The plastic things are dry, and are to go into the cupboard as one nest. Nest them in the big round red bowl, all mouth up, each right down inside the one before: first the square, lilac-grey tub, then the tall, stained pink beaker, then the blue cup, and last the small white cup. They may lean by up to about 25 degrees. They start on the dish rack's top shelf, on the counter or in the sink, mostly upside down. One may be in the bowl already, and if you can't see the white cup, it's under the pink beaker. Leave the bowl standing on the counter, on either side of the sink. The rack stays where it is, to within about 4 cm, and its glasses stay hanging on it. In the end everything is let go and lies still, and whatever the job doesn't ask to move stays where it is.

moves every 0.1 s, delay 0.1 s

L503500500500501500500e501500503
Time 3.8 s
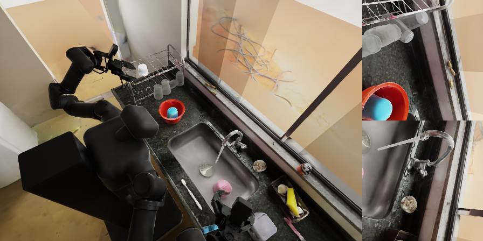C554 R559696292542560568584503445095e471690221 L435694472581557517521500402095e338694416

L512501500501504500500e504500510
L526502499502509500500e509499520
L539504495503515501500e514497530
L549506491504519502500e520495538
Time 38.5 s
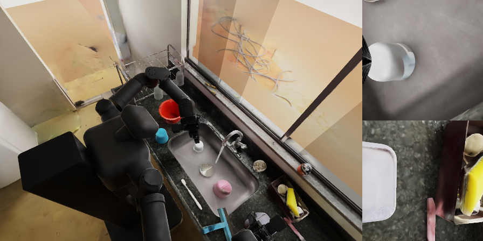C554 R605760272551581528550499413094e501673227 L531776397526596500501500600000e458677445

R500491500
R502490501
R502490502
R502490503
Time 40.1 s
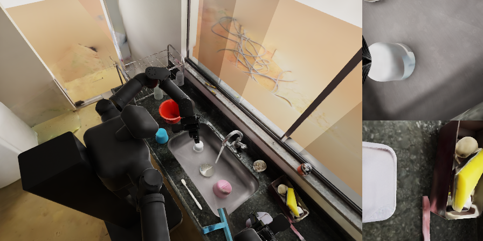C554 R605752271550582527550499413094e500671227 L531776398526596500501500600000e458678445

R502494502
R502496502
R502496502
R502497502
R502497502
R502497502
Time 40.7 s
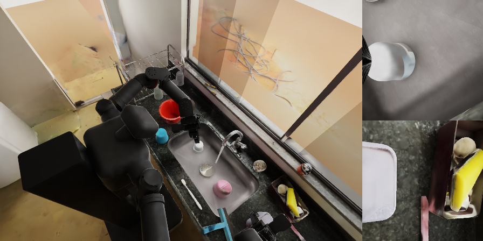C554 R605751271550582528550499413094e500671226 L531776397526596500501500600000e458679446

R501498501
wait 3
Re499500499
R498499502502499499490e495502498
R495498504505499498490e490504496
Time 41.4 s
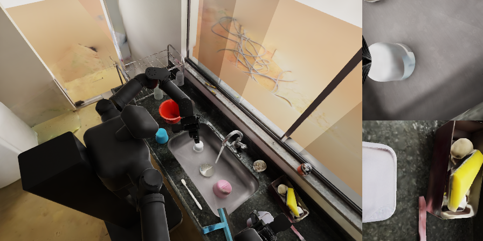C554 R605750272551581529550499414094e499671226 L531776397526596500501500600000e458679446

R493498506508499498490e485506494
R490497509510498497490e481510493
R487496514513497496490e477515492
R484495520516496496490e474520492
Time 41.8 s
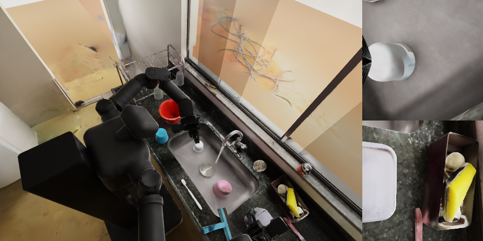C554 R601749276552575541553509416094e493675224 L531776397526596500501500600000e458679446

R481494527519495496490e473526493
R478491537523494495490e471532495
R475487546525493493490e471538498
R471481554528492492490e472544501
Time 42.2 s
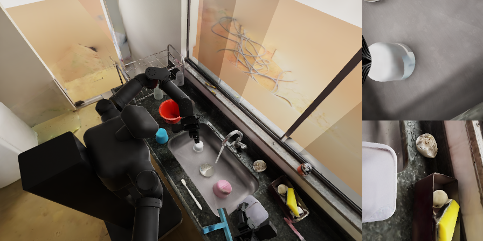C554 R593746289552556565562528427094e483686222 L531776397526596500501500600000e458679446

R468472562530490492490e475550506
R465463567532488490490e479555512
R462451571534487488490e484557518
R457442570535486487490e489558523
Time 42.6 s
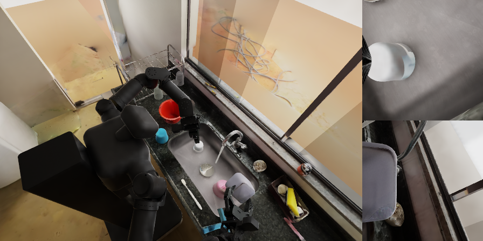C554 R578733315544515589577546455094e473705225 L531776397526596500501500600000e458679446

R453432565535485485490e494556529
R449427556535485485490e499554533
R446424546534485484490e503550536
R445425535532486483490e507544538
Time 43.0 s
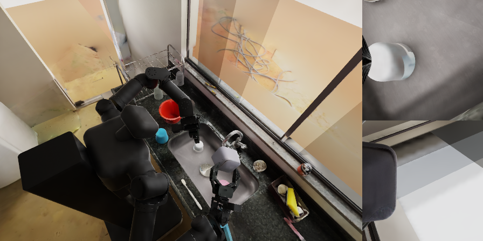C554 R557706340521462590592540496094e471727236 L531776397526596500501500600000e458679446

R446429523530487484490e510538538
R449438514527488486490e511531536
R454448507523490487490e511525532
R461459502518492489490e510519527
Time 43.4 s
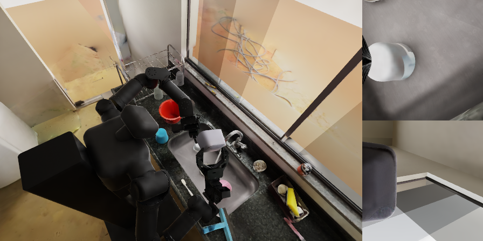C554 R536679348493427568596515525094e474741250 L531776397526596500501500600000e458679446

R471470499514494492490e508513521
R484483499508496495490e505508513
R494494500503498498490e503503506
R499498500
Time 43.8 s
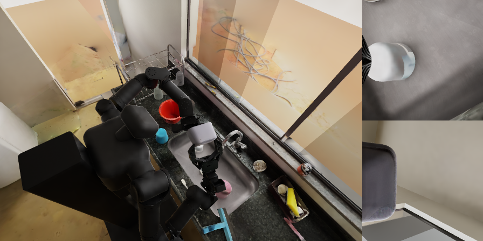C554 R526669347481418554594500533094e476746257 L531776397526596500501500600000e458679446

R500500501
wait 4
L498498499499500501500e499498501
L495491497495499502500e496492503
L492480494491497504500e492483505
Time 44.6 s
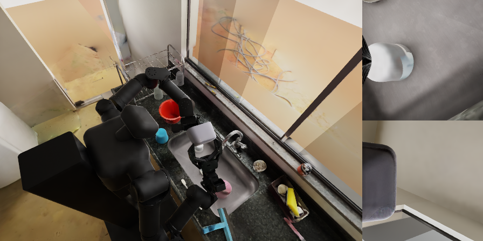C554 R525669348481418554594500534094e477746257 L530775397525597498501502600000e457678446

L489469490486496505500e489475506
L489457485482495505500e485469506
L489443482479494504500e480464506
L492428476476493503500e477462506
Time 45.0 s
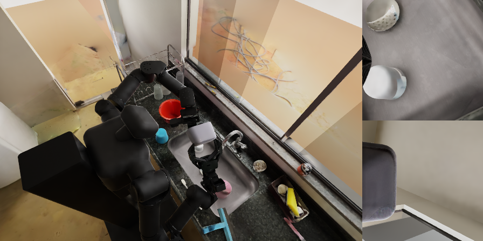C554 R525669348481418554594500534094e477746258 L525761390518596477493525597000e452668448

L494415471473493501500e474462504
L498404468471493499500e471462502
L499395469470493497500e470464501
L500389472470494495500e469468500
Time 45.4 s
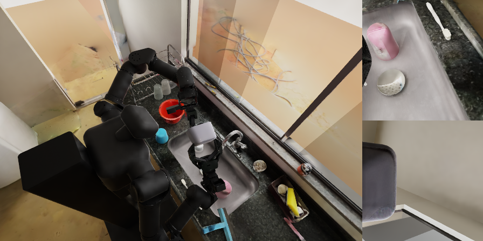C554 R525669348481418554594500534094e477746258 L522725376519578441483562576000e442654450

L498390477472495494500e469473499
L496397482475496493500e472477498
L495411488478497493500e476482498
L494432493483498494500e482487498
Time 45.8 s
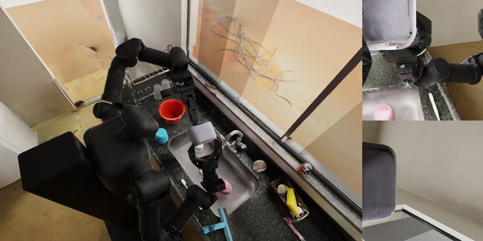C554 R525669348481418554594500534094e477746258 L520681366529546416485589544000e431644449

L496460497491499496500e489492498
L499484498497500498500e496497499
L500495499
L500497499
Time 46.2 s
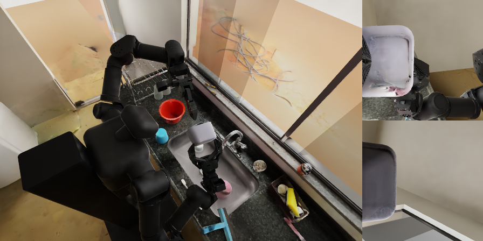C554 R525669348481418554594500534094e477746258 L519667365532535412489593534000e427641449

L500498499
L500498499
L500498499
L500498499
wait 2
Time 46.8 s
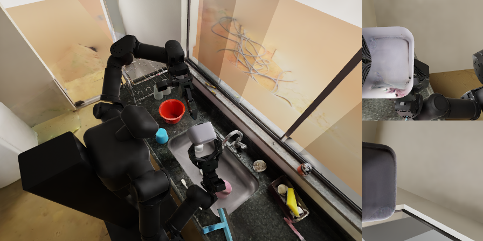C554 R525669348481418554594500534094e477746258 L519666365532535412489594533000e427641449

hold
L502502494
L503505489
L502508486
L502507486
L503507486
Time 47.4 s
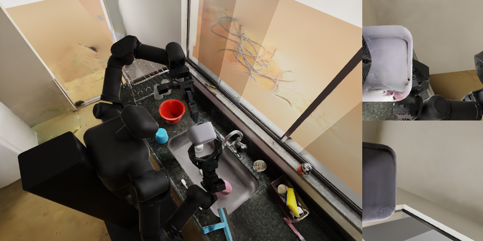C554 R525669348481418554594500534094e477746258 L520668361532534412489594533000e428640448

L502507488
L503507488
L504506487
L503507486
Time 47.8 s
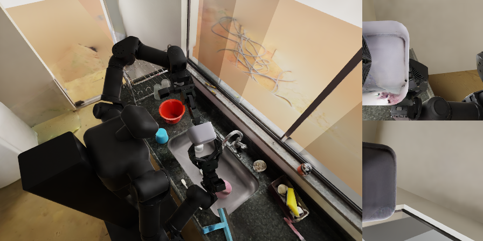C554 R525669348481418554594500534094e477746258 L522670356532534412489594533000e430640447

L503506488
L503506488
L504506487
L503507486
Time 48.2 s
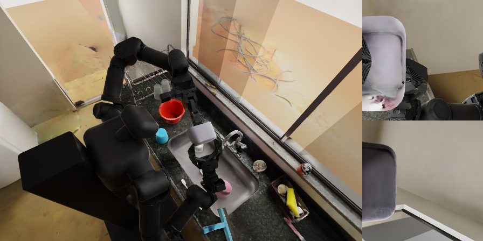C554 R525669348481418554594500534094e477746258 L524671351532534412489594533000e433639445

L502506489
L502506489
L504506487
L502505491
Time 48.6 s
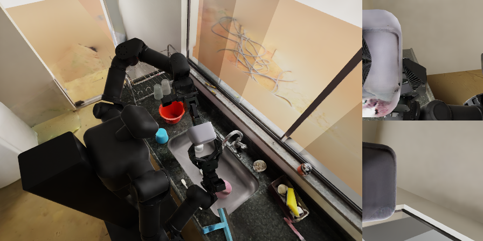C554 R525669348481418554594500534094e477746258 L525673347532534412489594533000e436639444

L500503495
L501502497
L500502497500500501540
L500502499500500501540
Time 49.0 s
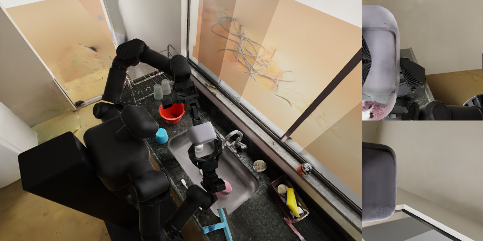C554 R525669348481418554594500534094e477746258 L526674345532534412489594533003e437638443

L500502500500500500540
L500503500500500500540
L500502500500500500540
L500501500500500500536
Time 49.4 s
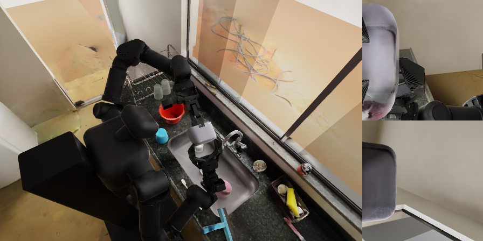C554 R525669348481418554594500534094e477746258 L526675344532534412489594533051e437638443

L500499500500500500531
L500499500500500500531
L500500500500500500531
R500500500500500500514 L500500500500500500531
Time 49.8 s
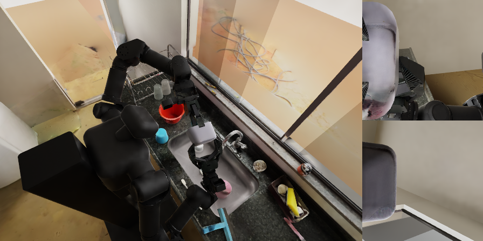C554 R525669348481418554594500534094e477746258 L526675344532534412489594533053e437638443

L500500500500500500531
L500500500500500500531
L500499500500500500531
L500499500500500500531
R500499498 L499494501500500500531
R501497497 L499489503500500500531
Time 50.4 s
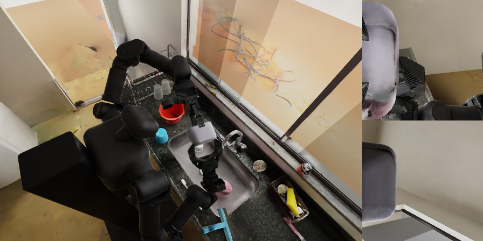C554 R525668348480418554594500534094e477746257 L525675344531535412489594533053e437638443

R502497497 L500486504500500499531
R502498497 L501488504501499499531
R501498498 L499494503501500500531
R500498498 L499494503501500500531
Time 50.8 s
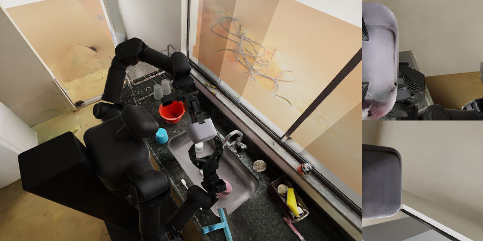C554 R526667347481418554594500533094e477746257 L525669345532534411489594532054e436637442

R499497498 L500494504501499500531
R499497498 L500495503501500500531
R500498498 L500496503501500500531
R500498498 L500497502501500500531
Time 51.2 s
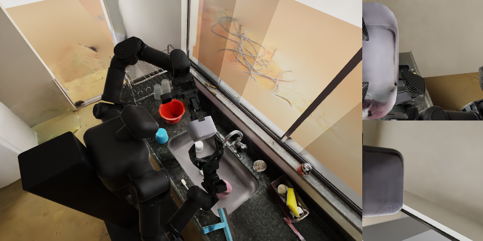C554 R526667346481418554594500533094e477746256 L525666346532533411489594531054e435636442

R500498498 L500497502501500500531
R499498498 L500497503501500500531
R499498498 L500498502502500500531
R499498499 L500498502501500500531
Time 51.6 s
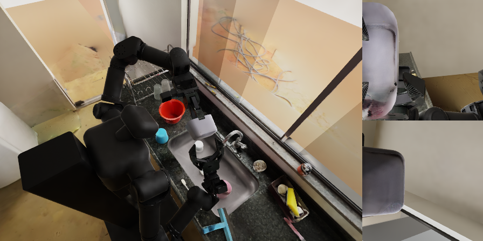C554 R526666345481418554594500533094e478745256 L525664347532534411488594532054e435636442

R500498499 L500497502501500500531
R500498498 L500498502501500500531
R499498498 L500498502501500499531
R499498499 L499498502501500500531
